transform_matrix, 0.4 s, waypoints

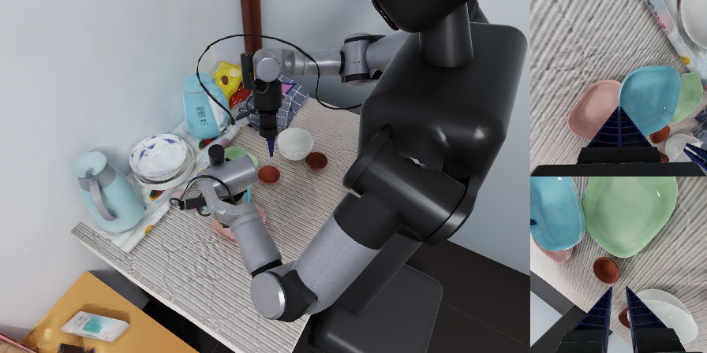R 370 -69 82, -17 30 -94, 47 -82 -34, 26. L 369 183 61, 26 -15 -95, 59 -76 28, 2. Camera 16 545 894, 31 -51 -80, -86 -52 0
right matrix: 0.869 0.465 -0.166 0.370 0.494 -0.815 0.302 -0.069 0.005 -0.344 -0.939 0.082; gripper: 0.026
left matrix: 0.762 0.593 0.259 0.369 0.638 -0.755 -0.149 0.183 0.107 0.279 -0.954 0.061; gripper: 0.002

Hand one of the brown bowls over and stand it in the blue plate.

right matrix: 0.863 0.473 -0.177 0.372 0.505 -0.812 0.294 -0.065 -0.004 -0.343 -0.939 0.080
left matrix: 0.763 0.593 0.257 0.369 0.638 -0.755 -0.151 0.182 0.104 0.279 -0.955 0.064; gripper: 0.000
